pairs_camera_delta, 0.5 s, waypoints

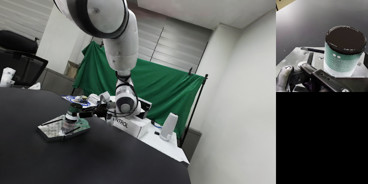R -333 109 605, -100 5 -8, -8 -8 99, 84. Camera 349, 37 -93 -4

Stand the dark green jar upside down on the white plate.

position x=+75 y=-50 z=+5 rotation rx=-0.7 ry=+0.2 rz=-0.2
